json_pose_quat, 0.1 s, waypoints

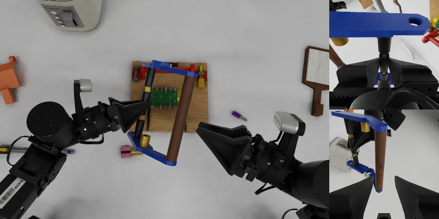R 232 -61 328, 47 88 0, -38 21 90, 37. L 300 45 231, 42 -90 -14, 41 32 -85, 16. Camera 160 5 759, 24 0 -97, 2 -100 0
{"right": {"position": [0.232, -0.061, 0.328], "rotation": [0.319, 0.013, 0.708, 0.630], "gripper": 0.037}, "left": {"position": [0.300, 0.045, 0.231], "rotation": [0.305, 0.037, 0.754, -0.581], "gripper": 0.016}}

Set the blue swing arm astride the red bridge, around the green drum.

{"right": {"rotation": [0.321, 0.012, 0.705, 0.632], "gripper": 0.038}, "left": {"position": [0.305, 0.046, 0.244], "rotation": [0.329, 0.042, 0.741, -0.584], "gripper": 0.000}}
